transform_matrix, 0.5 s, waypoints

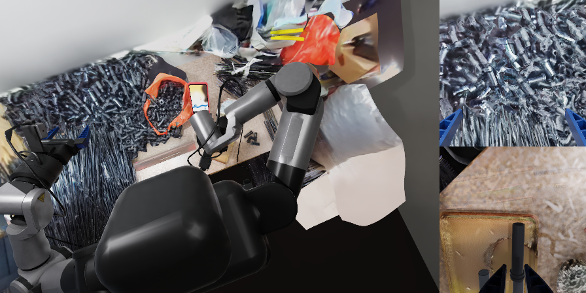R 236 -137 45, -1 0 -100, 63 78 -1, 17. L 436 310 232, 77 -24 -59, -29 -96 0, 102. Camera 102 -119 875, 15 -5 -99, -35 -94 -1
right matrix: -0.776 0.631 -0.011 0.236 0.631 0.776 -0.004 -0.137 0.006 -0.010 -1.000 0.045; gripper: 0.017
left matrix: 0.561 -0.295 0.774 0.436 -0.176 -0.956 -0.237 0.310 0.809 -0.003 -0.588 0.232; gripper: 0.102

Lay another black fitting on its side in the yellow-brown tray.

right matrix: -0.999 0.042 -0.004 0.197 0.042 0.999 -0.003 -0.054 0.003 -0.004 -1.000 0.061
